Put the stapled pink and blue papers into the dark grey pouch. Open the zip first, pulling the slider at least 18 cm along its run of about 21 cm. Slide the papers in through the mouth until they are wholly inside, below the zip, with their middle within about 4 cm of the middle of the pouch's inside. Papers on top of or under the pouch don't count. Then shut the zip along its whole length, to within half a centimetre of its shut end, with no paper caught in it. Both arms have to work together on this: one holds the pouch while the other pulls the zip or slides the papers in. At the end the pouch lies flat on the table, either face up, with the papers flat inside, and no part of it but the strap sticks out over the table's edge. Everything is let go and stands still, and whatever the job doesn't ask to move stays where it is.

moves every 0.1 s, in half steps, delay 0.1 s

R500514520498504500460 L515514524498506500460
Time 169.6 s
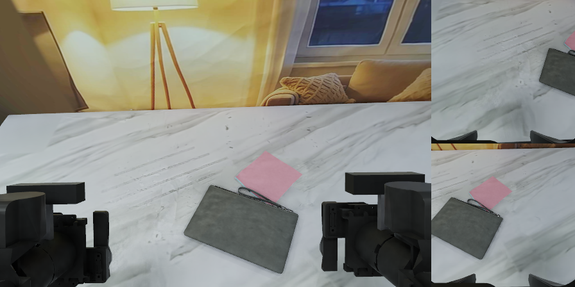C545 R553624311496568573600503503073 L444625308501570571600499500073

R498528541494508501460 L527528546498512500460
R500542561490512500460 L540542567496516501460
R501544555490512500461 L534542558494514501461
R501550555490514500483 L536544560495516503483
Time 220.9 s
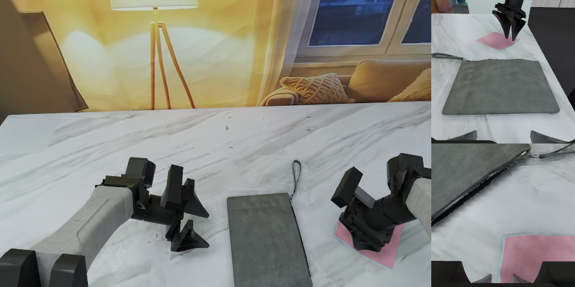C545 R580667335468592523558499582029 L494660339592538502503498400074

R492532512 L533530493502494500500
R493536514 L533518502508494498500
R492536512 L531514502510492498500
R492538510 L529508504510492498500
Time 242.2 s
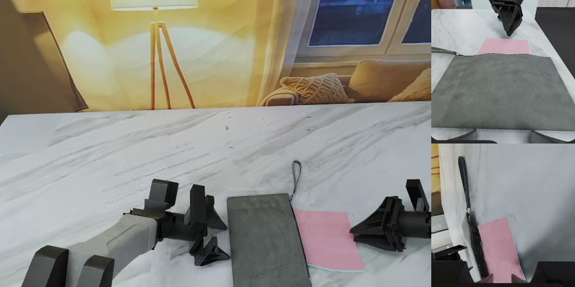C545 R578667340429557541548582468024 L505672338593537507507501400074

L502528487
R509502494500502500500 L502528487
R520504490500504500500 L502530487
R532504486500508498500 L502530487
R536502487502508498500 L502528487
R527498491502506498500 L502528487
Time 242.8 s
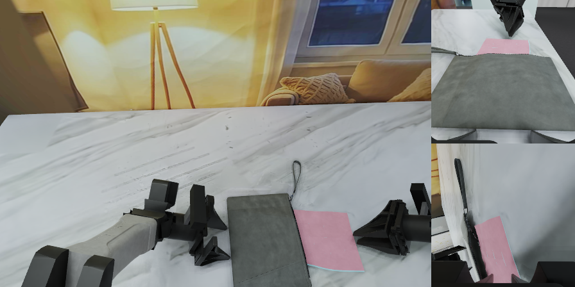C545 R581669338430557542546582465024 L505672338593537507507501400074

R514498499 L502528487
R505504503505498495500 L502528487
R500504502503498495500 L502530487
R500504502 L502528487
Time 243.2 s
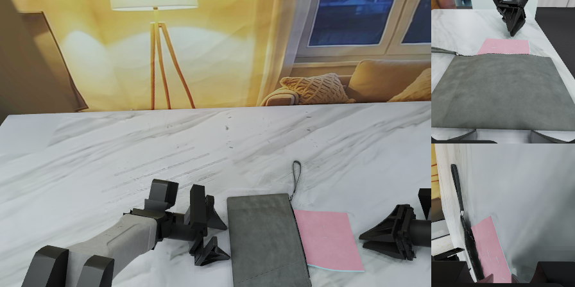C545 R584670337431557544545582464024 L505672338593537507507501400074

R498508502 L502530487
R498510502 L502528487
R498512502 L502528487
R498514502 L502528487
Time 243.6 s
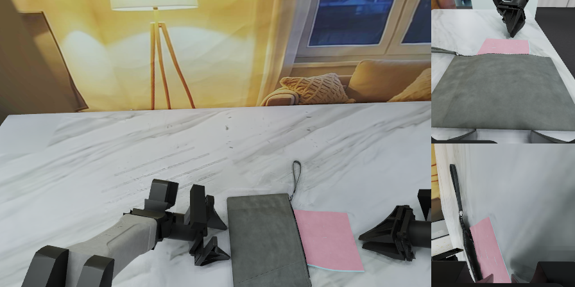C545 R584671337431557544545582464024 L505672338593537507507501400074

R498516502 L502530487
R498516502 L502530487
R498516502 L502528487
R500516502 L502528487
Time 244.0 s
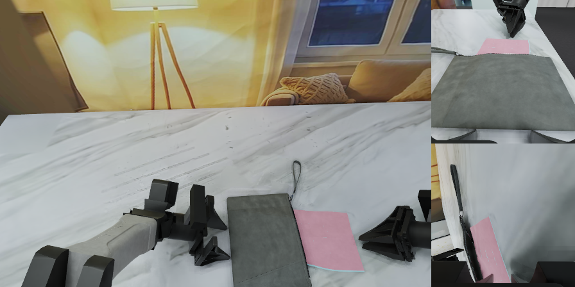C545 R584671337431557545545582465024 L505672338593537507507501400074

R500516502 L502528487
R500516502 L502528487
R500516502 L502528487
R500516502 L502530487
R498516502 L502528487
R498516502 L502528487
R500516502 L502528487
R500516502 L502528487
R500516502 L502528487
R500516502 L502530487
R500516502 L502528487
R500516502 L502530487
R498516502 L502528487
R500516502 L502528487
R500516502 L502530487
R502514502 L502528487
R502514502 L502528487
R502514502 L502530487
R502514502 L502530487
R502516502 L502528487
R502514502 L502528487
R502516502 L502528487
R495510503501496496500 L502530487
R487504505501494496500 L502528487
R481504506501492496500 L502528487
R477504507501492496500 L502528487
R477506507501492496500 L502528487
R475504507501492496475 L502530487
R473504507501492496475 L502530487
R475502505501492496489 L502530487
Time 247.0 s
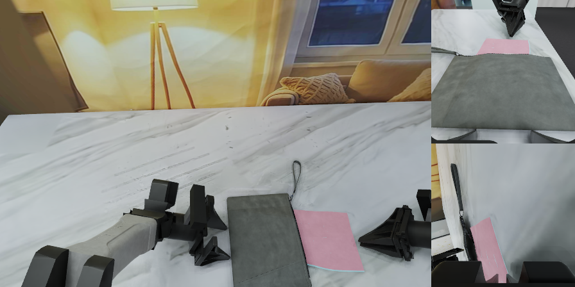C545 R582671338430556544545582466005 L505672338593537507507501400074

R484500503499494496500 L502528487
R490492502 L502528487
R492484502 L502528487
R492484502 L502530487
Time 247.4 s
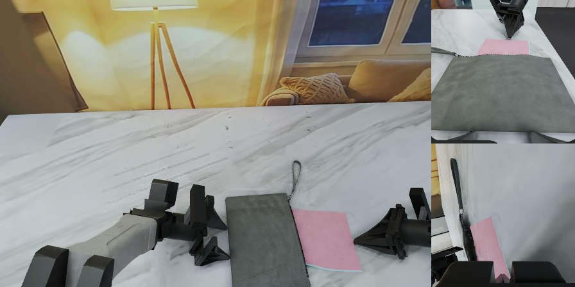C545 R580672338430556543546582467000 L505672338593537507507501400074

R492484502 L502530487
R492484502 L502528487
R494484501 L502528487
R494484501 L502528487
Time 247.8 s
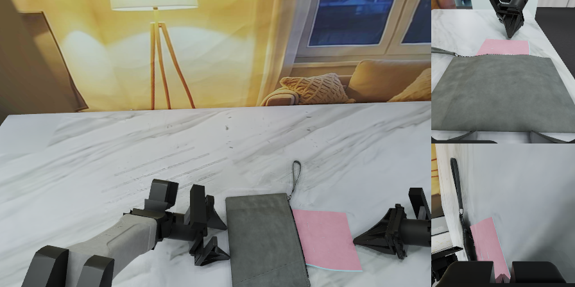C545 R580672339429556543546582467000 L505672338593537507507501400074

R494484501 L502530487
R494484501 L502530487
R494484501 L502530487
R496484501 L502528487
R498486500 L502528487
R502488500 L502530487
R504490499 L502528487
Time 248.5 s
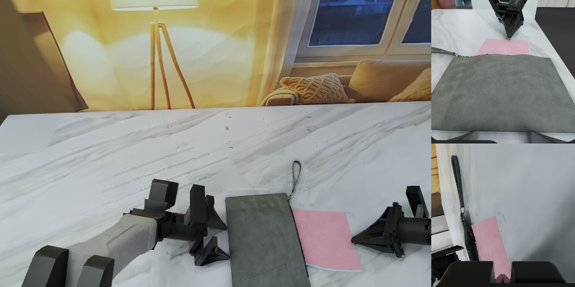C545 R579671339429557542546582467000 L505672338593537507507501400074

R504490499 L502528487
R504490499 L502530487
R504490499 L502530487
R504490499 L502528487
R504490499 L502530487
R504490499 L502530487
R504490501 L502530487
R504490501 L502528487
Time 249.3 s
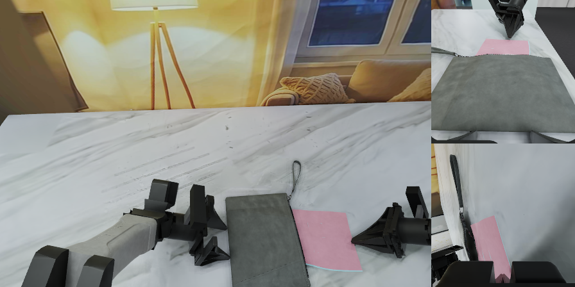C545 R579671338429557541546582466000 L505672338593537507507501400074

R505490503 L502528487
R503490504 L502528487
R503490504 L502528487
R502490502 L502530487
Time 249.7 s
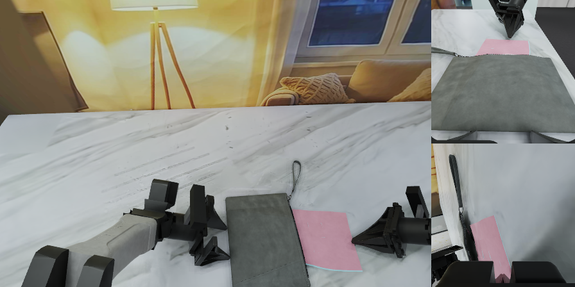C545 R579671338429558541547582466000 L505672338593537507507501400074

R502490502 L502530487
R502490502 L502528487
R505482503505496483530 L502528487
R507472507506492468530 L502530487
R508470509510488457524 L502528487
R511474512510486447500 L502528487
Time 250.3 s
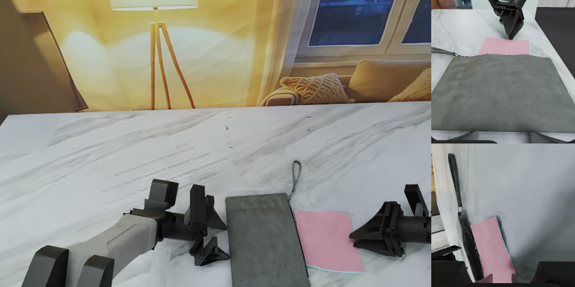C545 R578670339432561540552579467029 L505672338593537507507501400074

R515486511510486447500 L502530487
R517494513512488447500 L502528487
R519496515513488444500 L502530487
R520496516515488444500 L502530487
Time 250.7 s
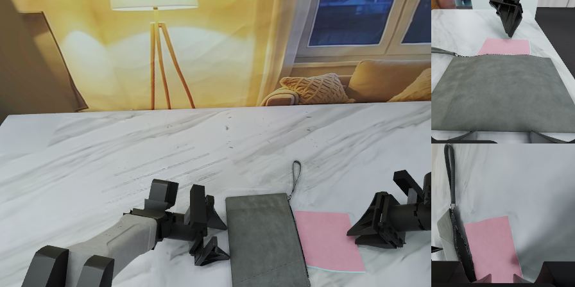C545 R578669339445576535571565473030 L505672338593537507507501400074

R520498518513486444500 L502530487
R520502518513486444500 L502528487
R520504518514488446500 L502528487
R522502516514488446500 L502528487
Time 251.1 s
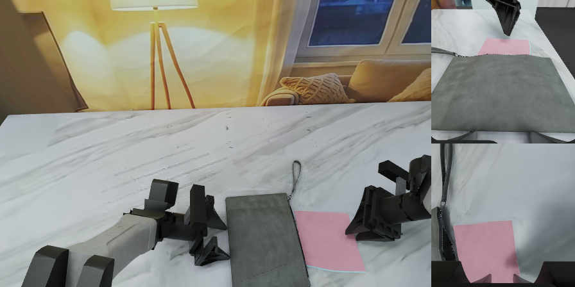C545 R578669340464587534588543482030 L505672338593537507507501400074

R522498520516488446500 L502530487
R525494524516488446500 L502528487
R523492524516488446500 L502528487
R523492524516488446500 L502528487
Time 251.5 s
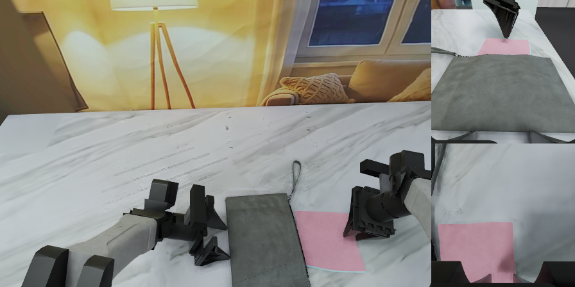C545 R578671341481592534596524489030 L505672338593537507507501400074

R522500520514492458500 L502528487
R522506518513494473500 L502530487
R524508516511498485500 L502528487
R519508513510500490500 L502528487
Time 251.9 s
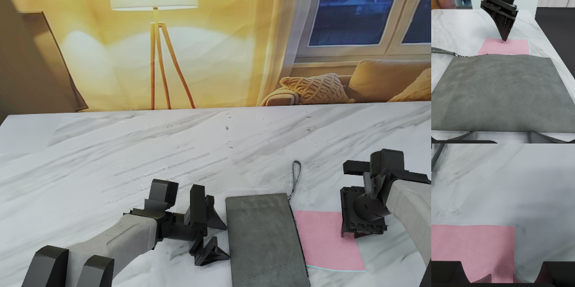C545 R578672343495594535600508495030 L505672338593537507507501400074

R515508511509500494500 L502530487
R512510510509500496500 L502528487
R510510508507498496500 L502528487
R510514508507498496500 L502528487
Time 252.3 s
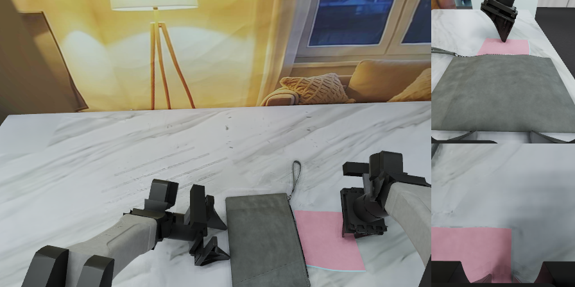C545 R579673343497593536600506495030 L505672338593537507507501400074

R510518508507498496500 L502528487
R510522508507500496500 L502530487
R510522508505500497500 L502528487
R510522508 L502528487
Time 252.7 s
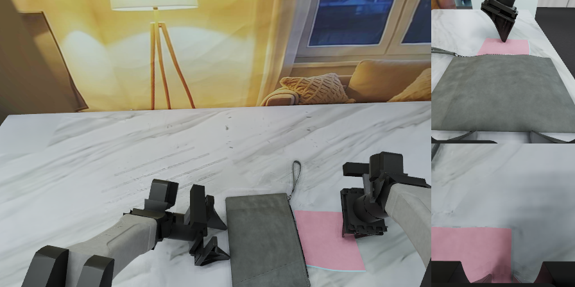C545 R579673343497593537600505495030 L505672338593537507507501400074

R510522508 L502528487
R509522506 L502530487
R510522508 L502528487
R510522508 L502528487
R510522508 L502530487
R510522508 L502530487
R510522508 L502528487
R505518505505500497470 L502528487
R500516502504500497470 L502528487
R494516501504498499482 L502528487
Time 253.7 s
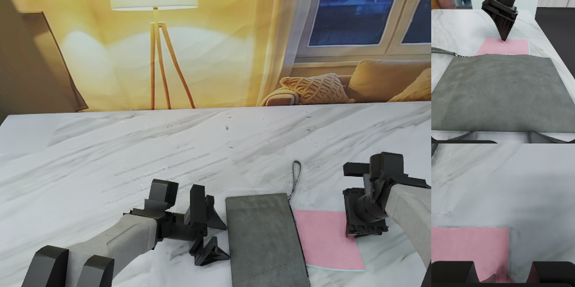C545 R581673343499592538600503494013 L505672338593537507507501400074

R487518498500498502492 L502528487
R485516497501498504493 L502528487
R481516498501498504493 L502528487
R481502496501500504493 L502528487
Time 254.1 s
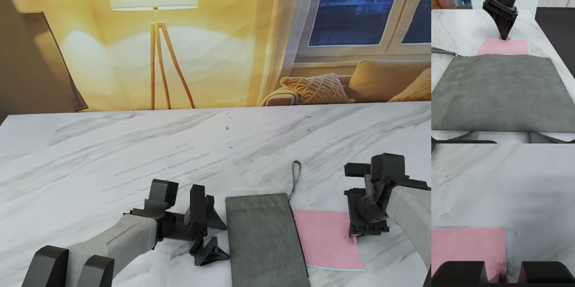C545 R581674343500592539600503494008 L505672338593537507507501400074

R478490492499502504493 L502530487
R476490480499512504493 L502528487
R472490473499520504493 L502528487
R474490471499520504493 L502530487
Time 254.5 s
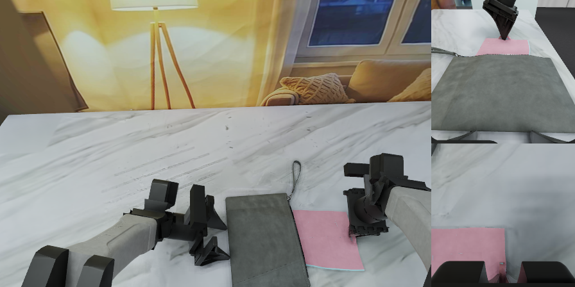C545 R580673343501592539600502492007 L505672338593537507507501400074

R481490477501520504493 L502530487
R486490482503520504493 L502528487
R488488482505520503493 L502530487
R489488484504518501493 L502530487
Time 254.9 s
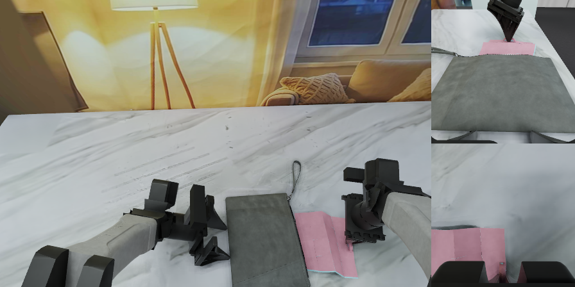C545 R577674339503593538599503484007 L505672338593537507507501400074

R485490487504514501493 L502528487
R484488491504510501493 L502528487
R487488494504506501493 L502530487
R491488498504504501493 L502528487
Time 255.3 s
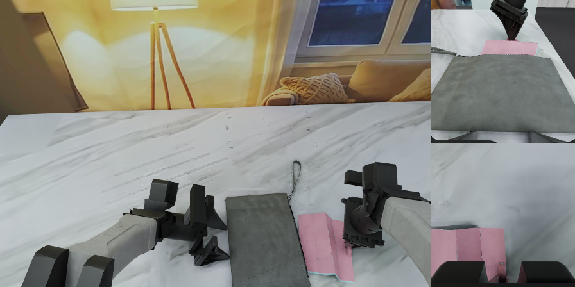C545 R576674336505593537598503479007 L505672338593537507507501400074

R494488499 L502528487
R494488499 L502528487
R494488499 L502530487
R494488499 L502528487
R494488499 L502530487
R494488499 L502530487
R494490501 L502530487
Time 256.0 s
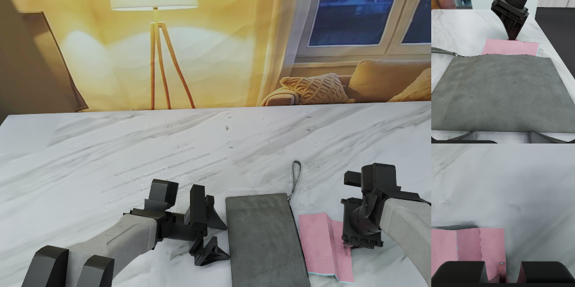C545 R576673336506593538598503478007 L505672338593537507507501400074

R496492503 L502528487
R499494504 L502530487
R501494504 L502528487
R501492506 L502530487
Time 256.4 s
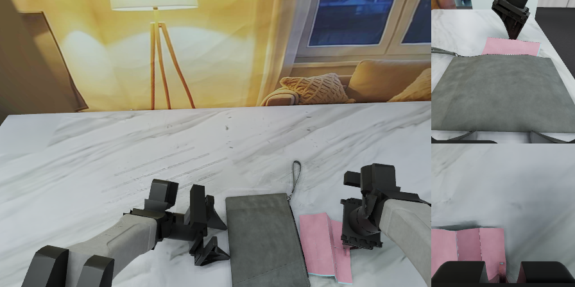C545 R575673336506592538597503478007 L505672338593537507507501400074

R501492506 L502530487
R501494506 L502528487
R501494506 L502530487
R501494506 L502530487
R501494506 L502528487
R501494506 L502530487
R501494506 L502530487
R501494506 L502530487
R501494504 L502528487
R501494504 L502530487
R501494504 L502530487
L502530487
L502528487
L502530487
R518498500 L502528487
R535496499 L502528487
R555496501500506502493 L502530487
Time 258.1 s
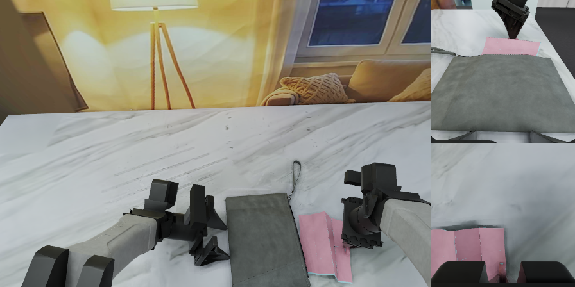C545 R575672336506592539597503477007 L505672338593537507507501400074

R578494501500510500493 L502528487
R580494511500518500493 L502528487
R566502515498520500493 L502528487
R551518512493524504493 L502528487
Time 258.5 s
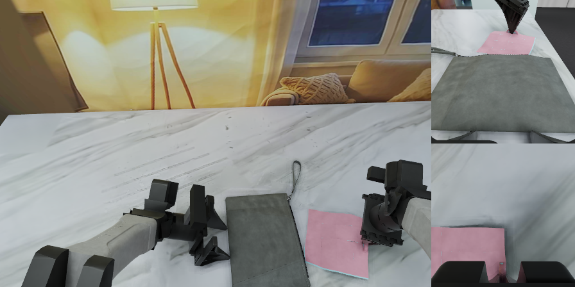C545 R588667339512589544595503468007 L505672338593537507507501400074

R546538505487528507493 L502528487
R546556493481536508493 L502528487
R546564485479544508493 L502528487
R533558479481534506493 L502530487
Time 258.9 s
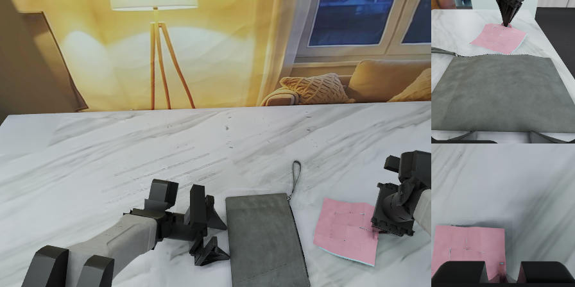C545 R593666342516588544590505457007 L505672338593537507507501400074

R518550480483522505493 L502530487
R510542480485512505523 L502528487
R507542482484506503523 L502528487
R507540482484504503521 L502528487
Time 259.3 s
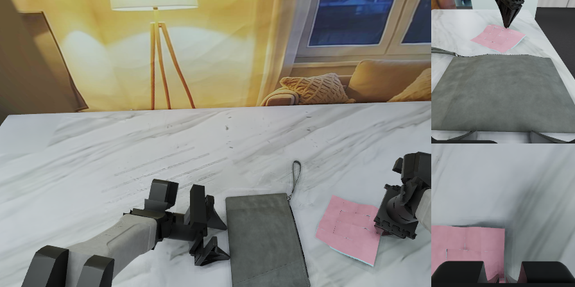C545 R596668342519589541585505448019 L505672338593537507507501400074

R507542482484504503500 L502528487
R507542482484504503500 L502528487
R507540482485504505500 L502530487
R505540483485502505500 L502528487
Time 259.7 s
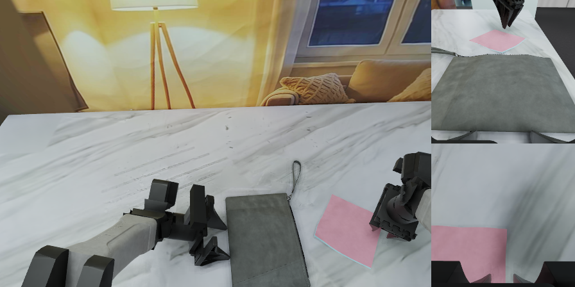C545 R596668342520589541585505448031 L505672338593537507507501400074

R505540483485502505500 L502528487
R505542483485502505500 L502530487
R505540483485502505500 L502530487
R505540485484502503500 L502530487
R503518483484502503500 L502528487
R503496483484502503500 L502528487
R492494481486486503500 L502528487
R484500479486470501500 L502528487
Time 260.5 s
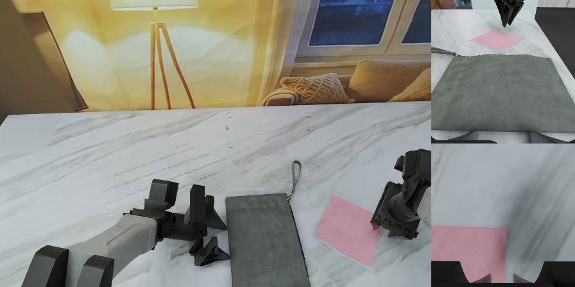C545 R596666342520589541585505447031 L505672338593537507507501400074

R470512471486456501500 L502530487
R462512473486446501500 L502530487
R454510473488438502500 L502528487
R449508478492434502500 L502528487
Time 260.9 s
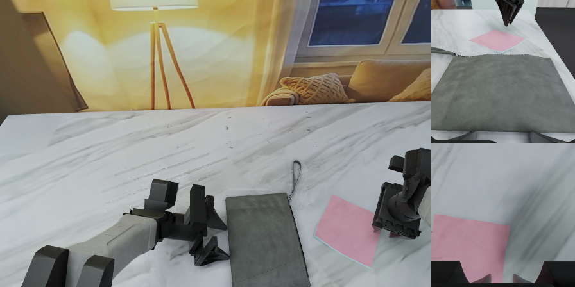C545 R595666340516590540592501461031 L505672338593537507507501400074

R444506476493434504500 L502528487
R447506480495434503500 L502530487
R450504483496434503500 L502530487
R449506482496434501500 L502530487
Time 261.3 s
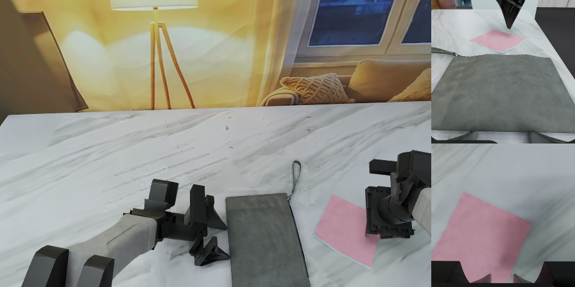C545 R589666339505591542599500487031 L505672338593537507507501400074

R449506480496434501500 L502528487
R447506480496432501500 L502528487
R449506480495432503500 L502530487
R449508478495432503500 L502530487
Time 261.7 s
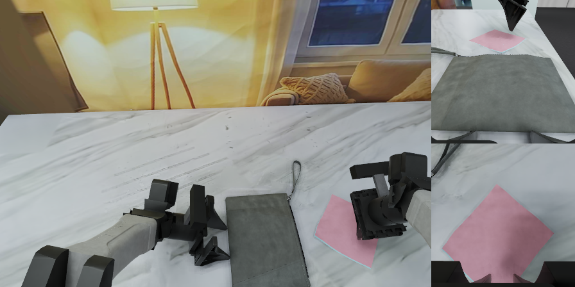C545 R584665338495590542599498516031 L505672338593537507507501400074

R448508474493434504500 L502528487
R447508472493434504500 L502530487
R445508470493434504500 L502528487
R447506470493436504500 L502530487
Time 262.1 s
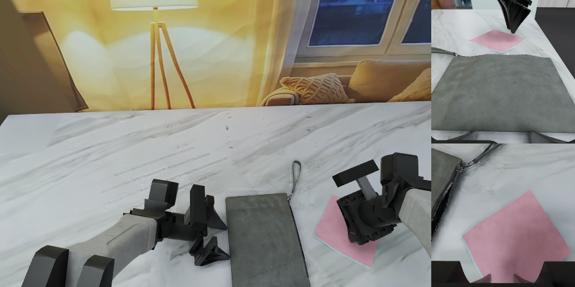C545 R578666337483591539589497546031 L505672338593537507507501400074

R460506471493450504500 L502528487
R462504473493454504500 L502528487
R467504476495458503500 L502530487
R465502476495460505500 L502528487
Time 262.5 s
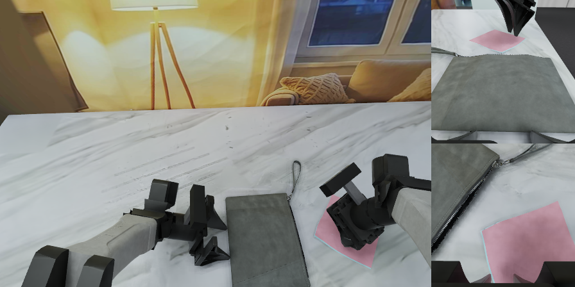C545 R574666336478591534578496562031 L505672338593537507507501400074

R467502480495466505500 L502528487
R474504481495466505500 L502530487
R480508484495464505500 L502530487
R483512485495462505500 L502528487
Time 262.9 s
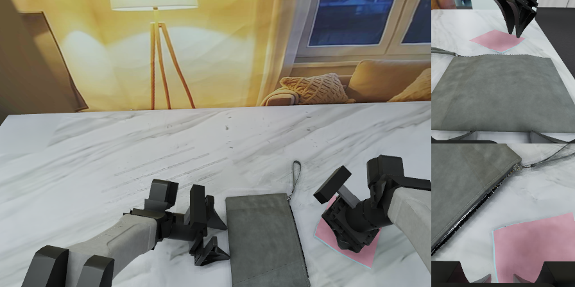C545 R572666335474592530569496572031 L505672338593537507507501400074

R485514487495460505500 L502530487
R488514490493470505500 L502530487
R488514492493478505500 L502528487
R489516494493486507500 L502528487
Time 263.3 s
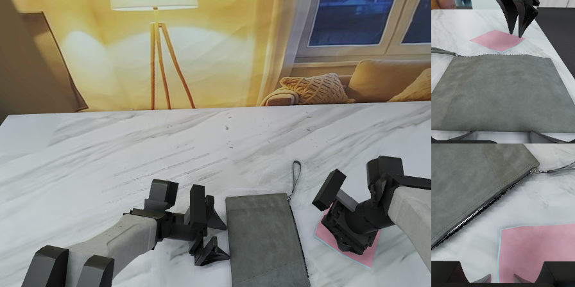C545 R571665334471592527558494581031 L505672338593537507507501400074

R490522490491490508500 L502528487
R488522490489492508500 L502530487
R490522490489494508500 L502528487
R490522490489494508500 L502528487
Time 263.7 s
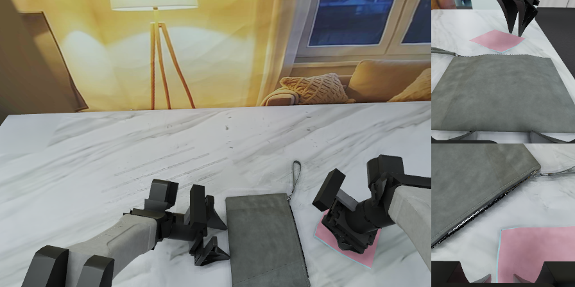C545 R571665334470592527556494582031 L505672338593537507507501400074

R490522492491494508500 L502528487
R490522492491494508500 L502530487
R490522492491494508500 L502528487
R490522492491494508500 L502528487
R488522492491494508500 L502530487
R490520492491494506500 L502528487
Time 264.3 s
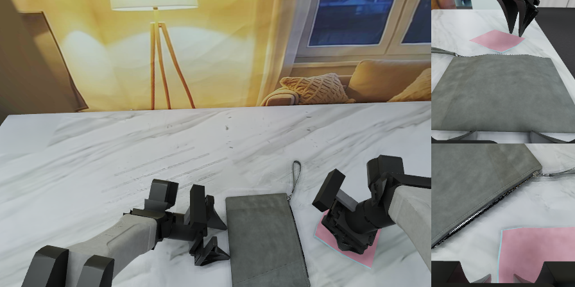C545 R570665334469591527556495583030 L505672338593537507507501400074

R493520493491496506500 L502528487
R495516497493496504500 L502528487
R498514498495498503500 L502530487
R497514496495498503500 L502528487
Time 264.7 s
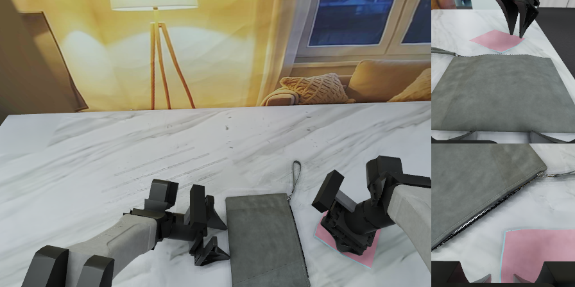C545 R570666334468591525555497584030 L505672338593537507507501400074

R497516496495498503500 L502528487
R497516496495498503500 L502528487
R497516496495498503500 L502528487
R497516496495498503500 L502530487
R497516496495498503500 L502530487
R497514496 L502528487
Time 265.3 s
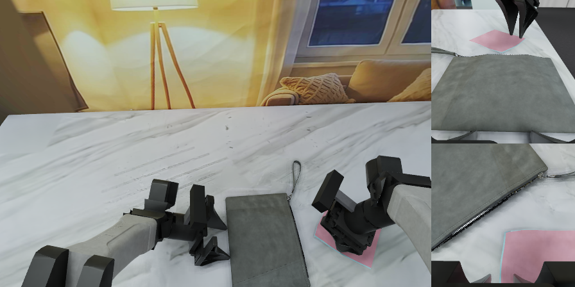C545 R570666334467591524554497584030 L505672338593537507507501400074

R497508496 L502528487
L502528487
L502530487
L502530487
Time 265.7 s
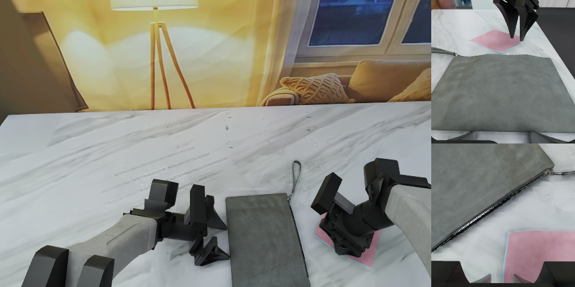C545 R569668333466591522554500584030 L505672338593537507507501400074

L502530487
R501504506 L502528487
R500510508 L502528487
R500516510 L502528487
R500520512 L502530487
R501522516 L502528487
R500520520 L502528487
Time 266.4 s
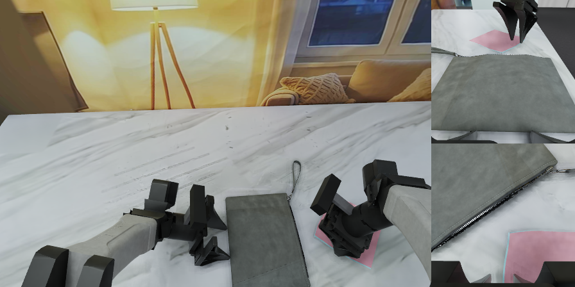C545 R569670333466592520554502584030 L505672338593537507507501400074

R502516522506500499500 L502528487
R502512522508500498500 L502530487
R502510522510500498500 L502530487
R502512520510500498500 L502528487
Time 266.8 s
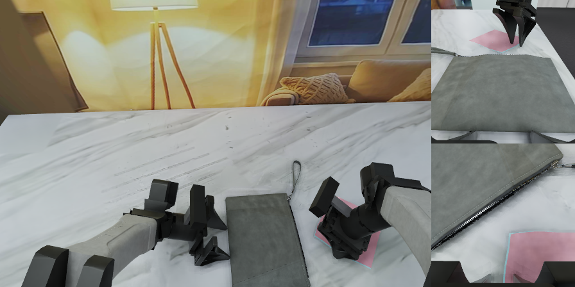C545 R569673333465592519554503584030 L505672338593537507507501400074

R502516518508500498500 L502528487
R500520512 L502528487
R500524508 L502528487
R499526504 L502528487
